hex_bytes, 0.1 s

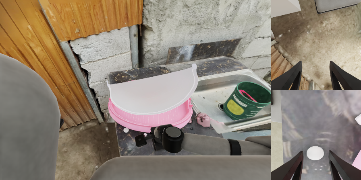R 105 648 253, 0 100 0, -17 0 99, 40. L -332 489 235, 17 99 -4, -22 0 -97, 44. Base. Camera 663, 0 72 69, 100 1 0

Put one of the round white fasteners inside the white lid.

80080380980080080088F8008008008008008007F1800800800
